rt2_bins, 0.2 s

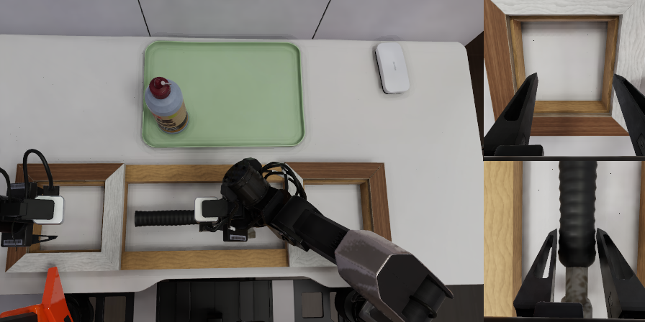R 205 19 73, -2 63 -78, 100 1 -2, 33. L 202 306 138, 0 -36 -93, -100 0 0, 66. Camera 146 1 873, 21 -6 -98, -2 -100 6

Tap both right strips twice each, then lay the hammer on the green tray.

0 128 128 129 128 129 130 255 128 128 128 128 128 128 76
